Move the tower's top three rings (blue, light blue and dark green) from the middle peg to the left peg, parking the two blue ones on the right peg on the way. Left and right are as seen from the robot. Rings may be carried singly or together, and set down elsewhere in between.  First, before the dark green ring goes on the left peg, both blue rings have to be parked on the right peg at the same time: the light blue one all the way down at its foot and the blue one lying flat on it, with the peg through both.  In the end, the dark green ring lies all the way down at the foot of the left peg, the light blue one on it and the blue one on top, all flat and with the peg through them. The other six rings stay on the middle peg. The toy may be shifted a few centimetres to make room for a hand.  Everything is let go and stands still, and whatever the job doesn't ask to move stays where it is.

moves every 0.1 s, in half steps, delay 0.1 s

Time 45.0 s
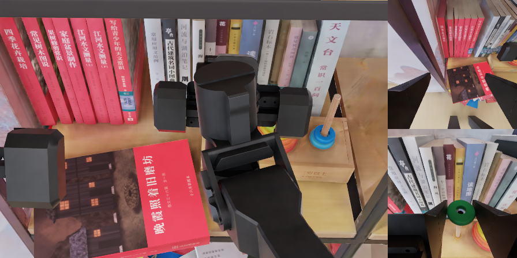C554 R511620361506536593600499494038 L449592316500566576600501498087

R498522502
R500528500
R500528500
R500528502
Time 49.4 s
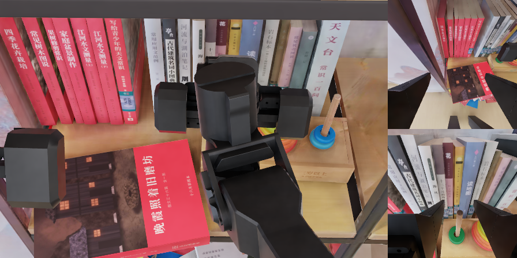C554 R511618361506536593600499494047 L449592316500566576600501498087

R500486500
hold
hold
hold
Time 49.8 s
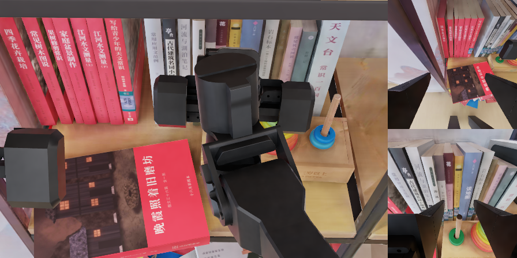C554 R511616361506536593600499494047 L449592316500566576600501498087

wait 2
R520500502
R576504504
R634504503500502502500
R665502492
R652500481500504500500
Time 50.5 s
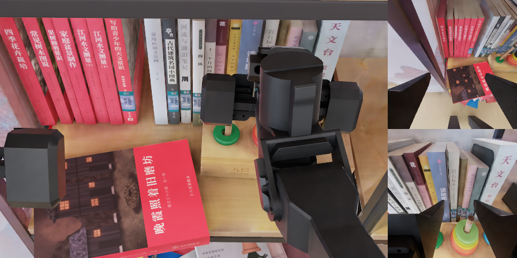C554 R534617361507537593600501492047 L449592316500566576600501498087

R600502480
R539500491
R506500499
hold
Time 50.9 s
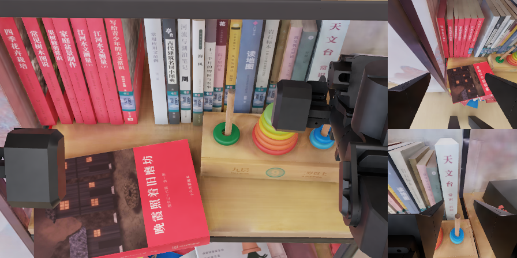C554 R547617359508537593600500491047 L449592316500566576600501498087

hold
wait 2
R500512500502500500494
R500522502502500500494
R500530502
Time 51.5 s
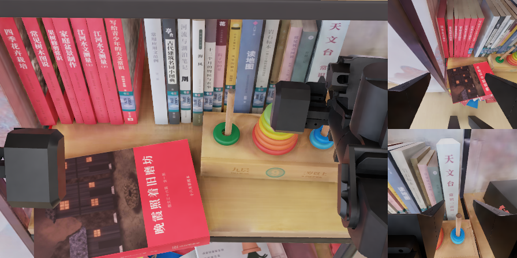C554 R547618359508536593600500491038 L449592316500566576600501498087

R500526502
R500526500
R500528500
R500534502
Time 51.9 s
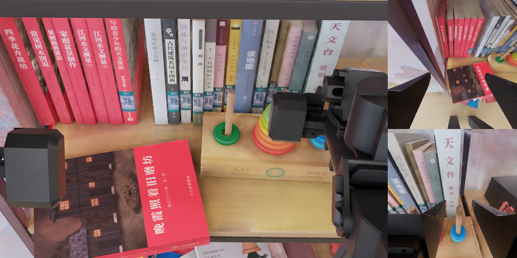C554 R547624359508536593600500492042 L449592316500566576600501498087

R500528502
R500528500
R500532500
R500532502
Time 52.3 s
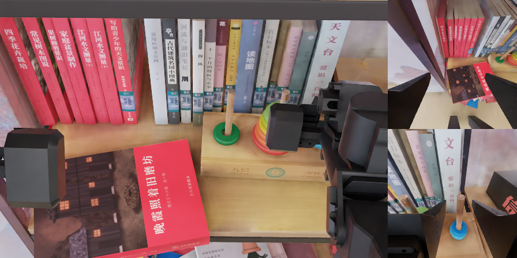C554 R547629359508536593600500492042 L449592316500566576600501498087

R500528502
R500528500
R500530500
R500532502
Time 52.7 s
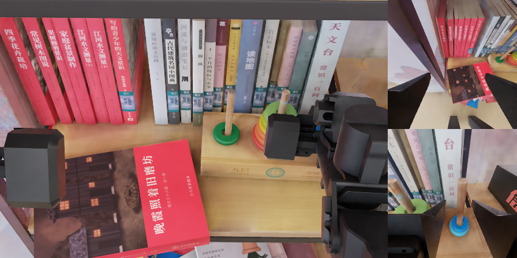C554 R547635359508536593600500492042 L449592316500566576600501498087

R500528502
R500528500
R500530500
R500532502
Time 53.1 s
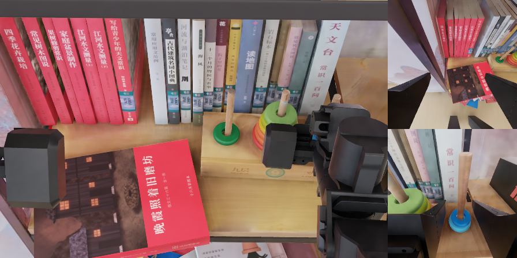C554 R547641360508536593600500492042 L449592316500566576600501498087

R500522502
R500520500
R498520502
R498516502498500500485
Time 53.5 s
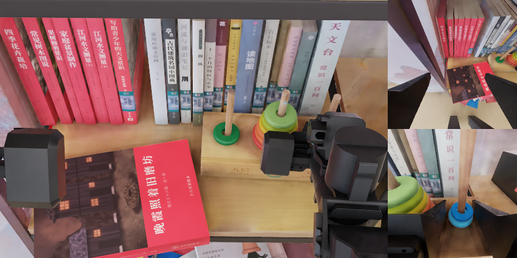C554 R547645360508536593600500492042 L449592316500566576600501498087

R500508500498500498485
R500502500500500500492
R500502500500500500494
R500500500500500500494
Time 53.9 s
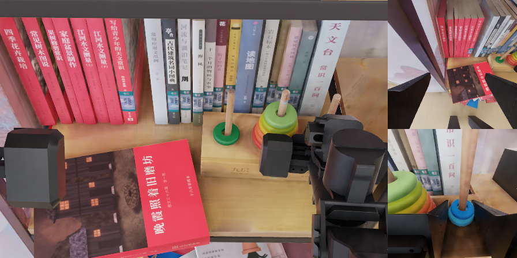C554 R547645360508536593600500492034 L449592316500566576600501498087

R500502500500500500494
R500488498500500500504
R500478496
R498474496
R498472498
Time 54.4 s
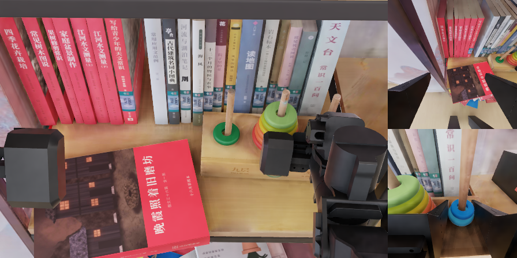C554 R546642359508536593600500492034 L449592316500566576600501498087

R500472500
R500468500
R500472500
R500472500
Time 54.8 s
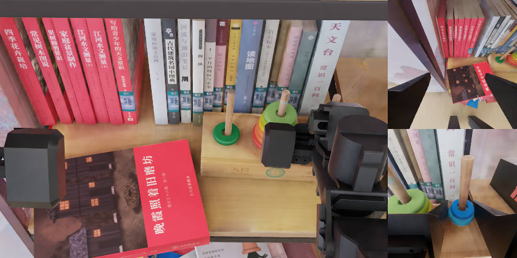C554 R546637359508536593600500492034 L449592316500566576600501498087

R500470500
R498466500
R498470500
R500472498
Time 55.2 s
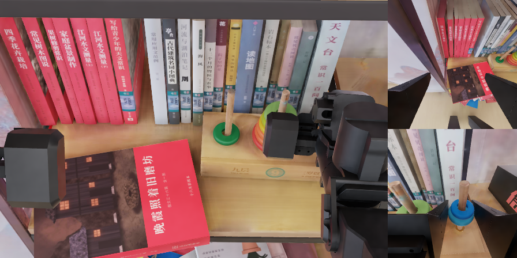C554 R546632359508536593600500492034 L449592316500566576600501498087

R502470500
R500468500
R500474498
R500474498
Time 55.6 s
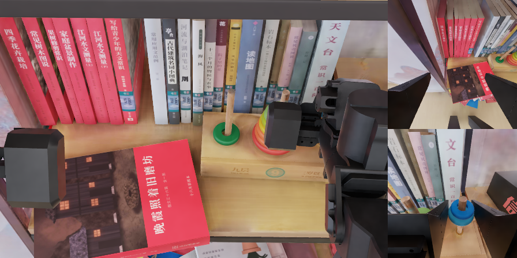C554 R546626359508536593600500492034 L449592316500566576600501498087

R500470500
R500466500
R500472498
R498474498
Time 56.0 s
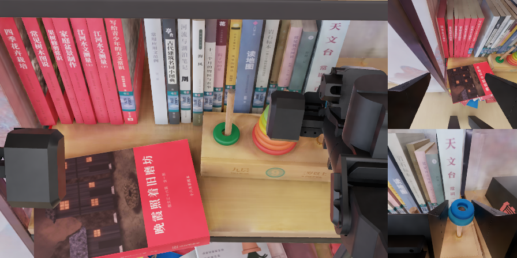C554 R546621359508536593600500492034 L449592316500566576600501498087

R498472500
R500474500
R500484500
R502494500
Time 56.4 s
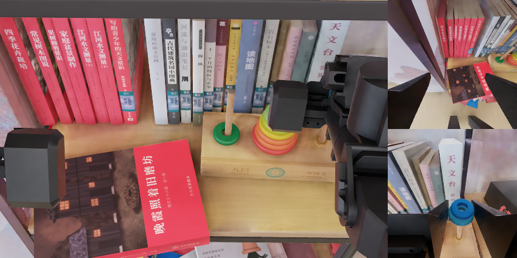C554 R546616359508536593600500492034 L449592316500566576600501498087

hold
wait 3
R480500504
R427500514
R370498519500496500500
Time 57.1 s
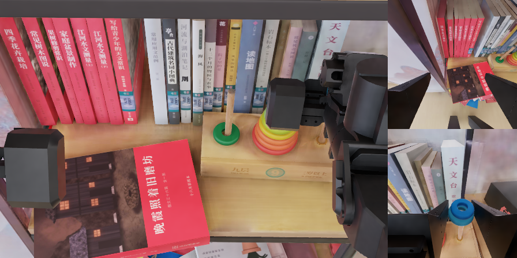C554 R541616360508536593600499492034 L449592316500566576600501498087

R338498514
R345496503
R392498495500498500500
R456500496
